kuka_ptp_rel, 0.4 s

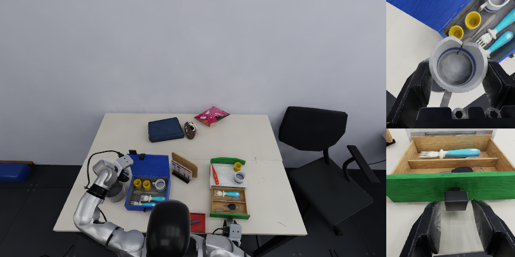R joints 32 -63 40 -18 35 -45 -36, 146 -237 31, 93 -6 -36, -7 -100 0, 39. L joints -89 86 -55 1 -19 68 -80, 306 255 193, 31 -15 -94, -70 -70 -12, 52. Camera -116 -47 1008, 66 -2 -75, -1 -100 1

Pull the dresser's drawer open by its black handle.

R: GRIP(39.8)
L: PTP_REL {A1 7.62, A2 -5.68, A3 -0.64, A4 25.80, A5 -1.97, A6 -6.52, A7 1.70}
L: GRIP(39.5)
